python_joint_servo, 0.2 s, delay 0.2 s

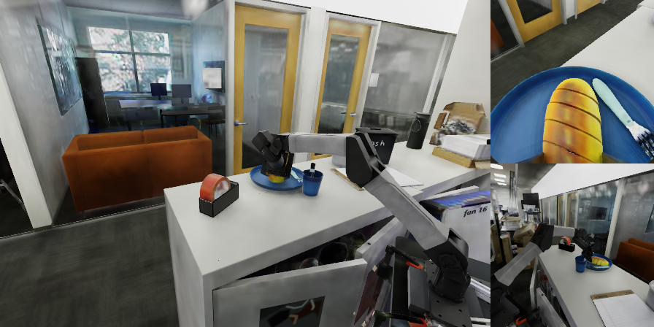R joints -10 146 137 -47 49 51, 555 -208 24, 22 -80 -55, -97 -24 -3, 63. Camera 197 624 434, 49 -79 -37, -85 -53 2
arm.servo_j([-0.178, 2.553, 2.389, -0.829, 0.855, 0.892])
arm.gripper.move(0.063)

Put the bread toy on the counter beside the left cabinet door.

arm.servo_j([-0.079, 2.240, 2.039, -0.671, 0.858, 0.894])
arm.gripper.move(0.030)
